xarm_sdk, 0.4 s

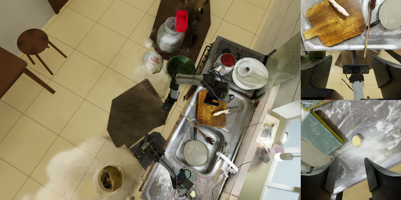R 330 -300 90, 21 -16 -96, -73 -68 -5, 58. L 270 271 355, 48 0 -88, 1 -100 0, 87. Camera 111 -330 1638, -16 28 -95, 87 49 0
right.set_servo_cartesian([330.3, -300.0, 89.8, -176.9, -14.9, -48.2])
right.set_gripper_position(568)
left.set_servo_cartesian([269.9, 271.1, 355.3, 180.0, -28.7, 0.5])
left.set_gripper_position(850)

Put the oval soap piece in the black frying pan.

right.set_servo_cartesian([326.6, -307.1, 71.6, -178.9, -13.7, -51.9])
right.set_gripper_position(559)
